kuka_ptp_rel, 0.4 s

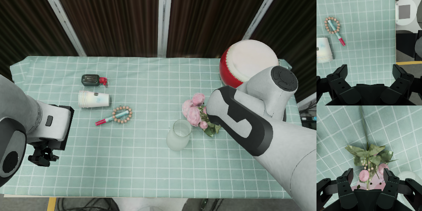R joints 0 6 -1 -139 17 147 51, 506 -243 127, 6 16 -99, -93 37 0, 58. L joints 0 -40 0 -154 -1 113 46, 327 248 295, -3 -1 -100, -100 1 3, 85. Camera 227 -22 896, 35 2 -94, 8 -100 1

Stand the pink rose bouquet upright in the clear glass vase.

R: PTP_REL {A1 0.06, A2 4.68, A3 1.09, A4 0.39, A5 2.13, A6 4.30, A7 -1.43}
